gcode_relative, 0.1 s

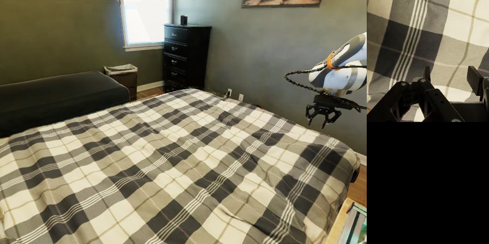R 340 -481 268, -3 -1 -100, 95 30 -3, 53. Camera 189 540 721, 65 -56 -52, -63 -77 4

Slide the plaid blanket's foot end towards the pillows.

G91 G1 X-2.5 Y-11.9 Z-6.6 A0.3 B-0.3 C-2.1 S52.3
